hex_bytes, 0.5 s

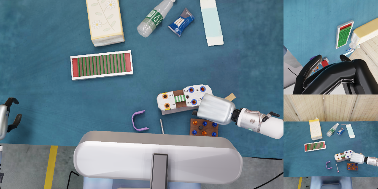R 222 972 106, -13 93 -35, -93 0 35, 32, tips -23 101 115, -42 126 138, -43 79 92, -54 79 74, -68 84 61. L -414 930 127, 62 67 40, -7 -46 88, 34, tips 32 92 120, 53 124 136, 49 78 87, 63 78 74, 72 83 55. Camera 1117, 0 98 19, 100 0 0

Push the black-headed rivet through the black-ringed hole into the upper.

7BE787A568FB7DA5F3B5C8008008008008008008008008008008008008008008008008008008008008009BB800800800800800800800800800800800800800800800
